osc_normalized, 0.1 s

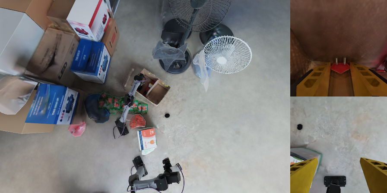R 275 -271 308, 48 0 -88, -1 -100 0, 93. L 341 542 18, -18 -9 -98, 43 -90 0, 40. Camera 224 114 1452, 11 21 -97, 89 -45 0

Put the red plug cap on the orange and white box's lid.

[0.000, 0.000, 0.000, 0.000, 0.000, 0.000, -1.00, 0.002, 0.003, 0.000, 0.000, 0.000, 0.000, 1.00]
